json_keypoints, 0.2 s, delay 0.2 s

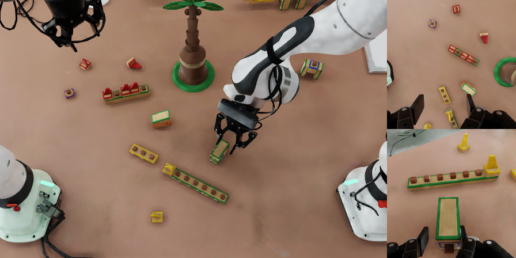R 135 -90 44, -58 40 -71, 57 82 -1, 50. L 280 272 404, 0 0 -100, 68 -74 0, 65. Camera -236 -6 1048, 40 2 -92, 0 -100 -2
{"right": {"points": [204.3, -137.4, 129.2, 114.6, -118.9, 44.0, 154.5, -61.0, 43.6]}, "left": {"points": [280.3, 271.6, 523.6, 308.5, 240.4, 403.5, 251.2, 302.7, 403.7]}}

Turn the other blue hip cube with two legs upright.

{"right": {"points": [202.8, -129.2, 125.4, 113.0, -110.7, 40.4, 152.7, -52.7, 40.2]}, "left": {"points": [280.4, 271.7, 523.7, 308.5, 240.4, 403.6, 251.3, 302.7, 403.7]}}
